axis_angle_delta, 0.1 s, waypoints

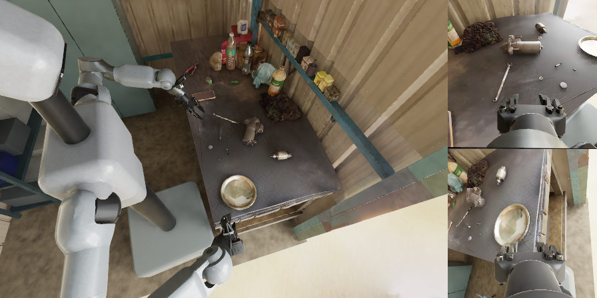R 384 -284 84, 41 52 -75, 9 -84 -54, 48. L 439 341 113, 53 -39 -75, -60 -80 -1, 55. Camera 274 -469 995, 19 51 -84, 94 -35 0

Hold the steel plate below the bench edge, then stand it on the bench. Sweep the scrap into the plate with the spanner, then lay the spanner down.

right position: 2.2 0.2 -1.0; rotation: 0.44 0.90 0.00 7.8; gripper: 3.3
left position: 3.5 0.8 -1.0; rotation: 0.19 -0.44 0.88 1.0; gripper: 4.5
